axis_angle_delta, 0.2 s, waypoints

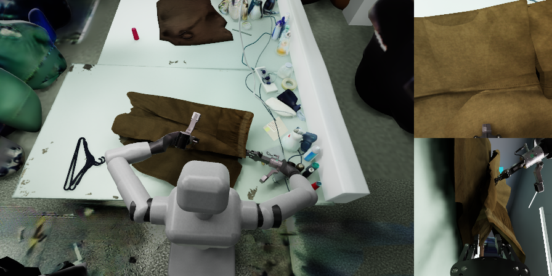R 434 -258 81, 38 92 -5, 2 5 100, 30. L 503 83 116, 54 -18 -82, -34 -94 -2, 0. Camera -149 -1 1288, 49 1 -87, 5 -100 2

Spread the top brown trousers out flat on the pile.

right position: 0.2 -0.3 0.1; rotation: -0.84 -0.08 -0.53 0.5; gripper: 3.1
left position: -0.5 -0.2 -0.4; rotation: -0.22 0.83 -0.51 1.0
